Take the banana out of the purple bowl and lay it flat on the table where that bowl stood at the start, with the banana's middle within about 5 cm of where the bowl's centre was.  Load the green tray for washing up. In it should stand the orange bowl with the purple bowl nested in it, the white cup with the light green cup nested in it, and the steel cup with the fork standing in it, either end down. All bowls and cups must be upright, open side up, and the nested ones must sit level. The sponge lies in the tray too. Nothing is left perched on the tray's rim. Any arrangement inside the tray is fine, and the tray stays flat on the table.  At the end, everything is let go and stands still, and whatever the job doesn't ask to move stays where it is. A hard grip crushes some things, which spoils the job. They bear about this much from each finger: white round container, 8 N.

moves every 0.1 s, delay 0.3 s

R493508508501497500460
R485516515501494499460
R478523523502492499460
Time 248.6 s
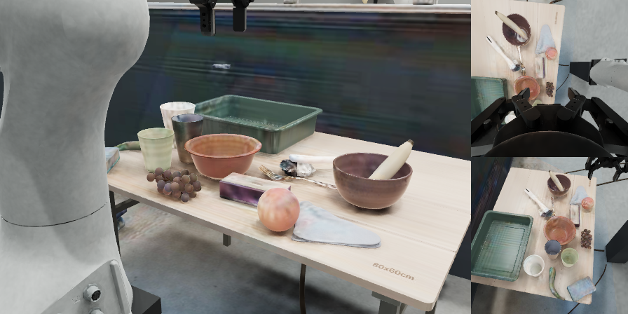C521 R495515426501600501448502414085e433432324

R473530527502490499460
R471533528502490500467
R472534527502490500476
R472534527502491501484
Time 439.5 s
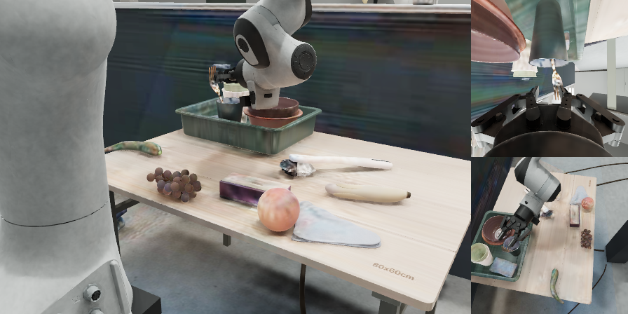C521 R492550535452524584413500451046e497456401

R513490475
R513486473
R513474470
R512463468
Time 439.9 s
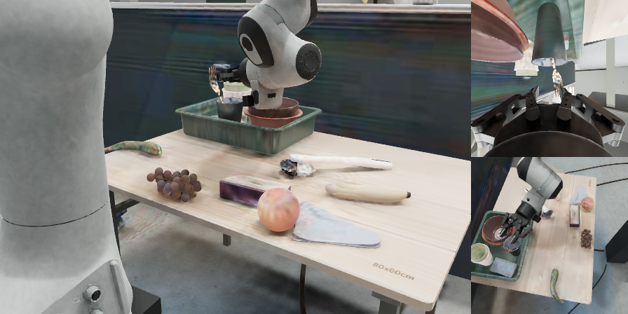C521 R495549532452523585413499451046e497454399

R512453467498498499500
R511447467497498499500
R505462475496498499500
R499478482496498499500
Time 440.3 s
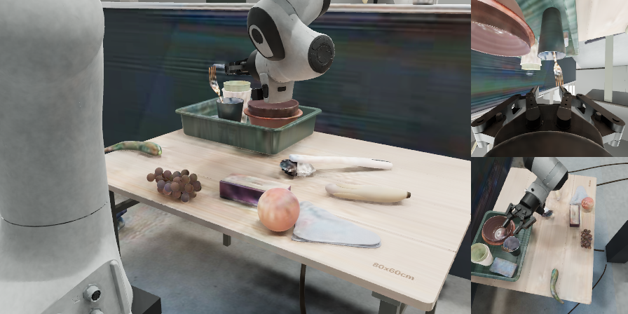C521 R501541525453521586412500452046e495448393

R495494489496497499500
R494503494497497500500
R496505497498497501500
R497505498498497501500
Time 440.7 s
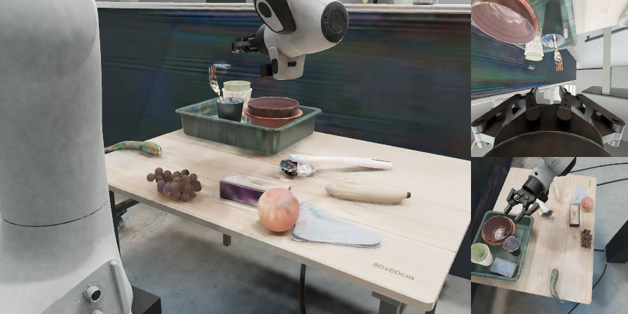C521 R504529519454522586412501453046e489440386

R499503500
R500501502
R501500503
R501500504
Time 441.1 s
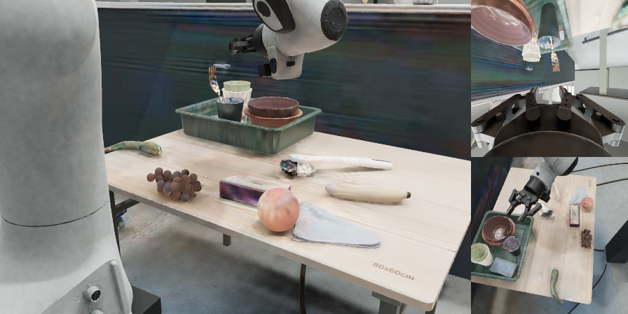C521 R502529517453524585413500451046e488439385

R502499504
R502499504
R502500504
R501501503
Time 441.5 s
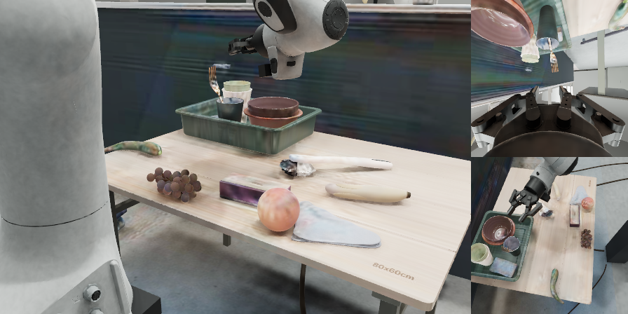C521 R502530516452524584413499450046e488439385

R500502502
R499502501
hold
hold
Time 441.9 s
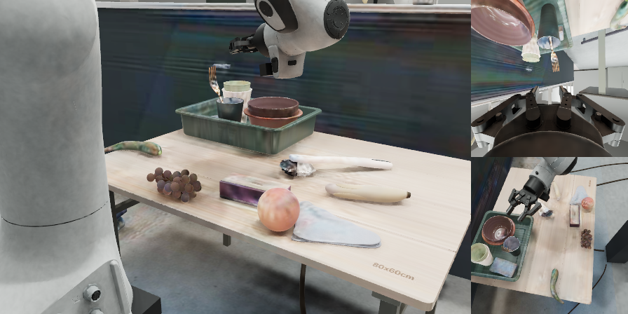C521 R503529517452524584413500450046e488439385

hold
hold
hold
hold
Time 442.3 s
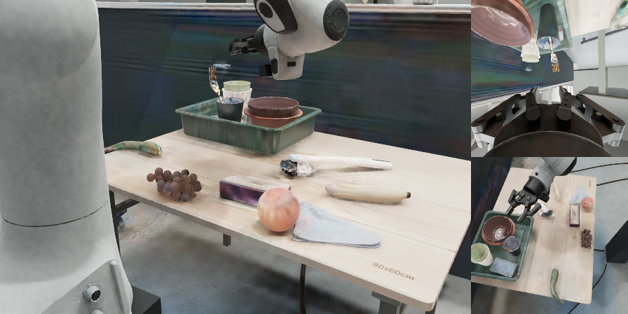C521 R502530518452524584413499450046e488439386

hold
hold
hold
hold
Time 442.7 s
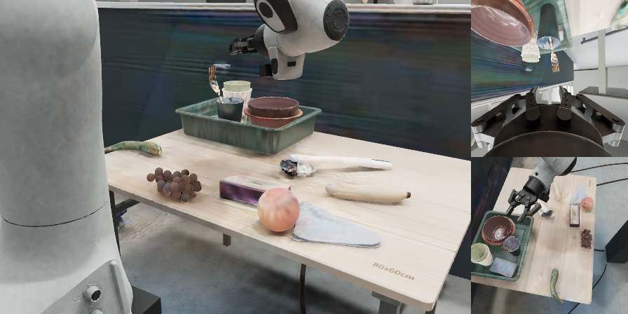C521 R503530518452524584413499450046e488439386

hold
hold
hold
hold
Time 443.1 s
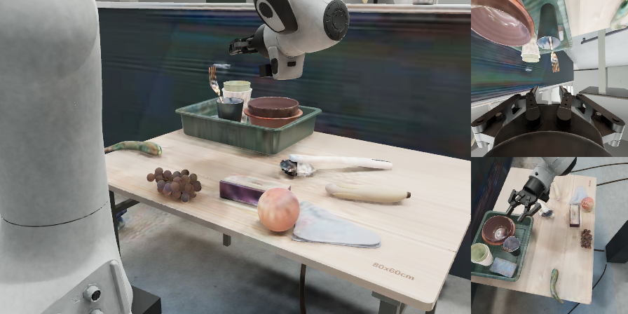C521 R503530518452524584413499450046e488439386

hold
hold
hold
hold
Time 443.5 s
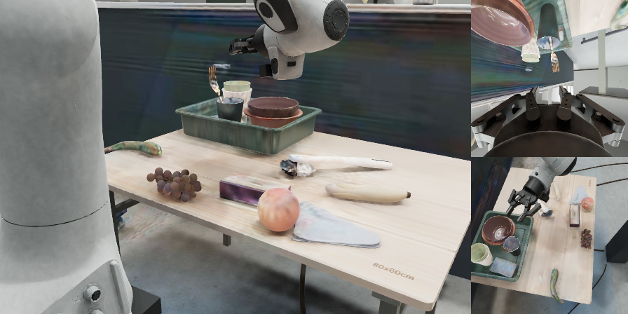C521 R503530518452524584413499450046e488439386

done
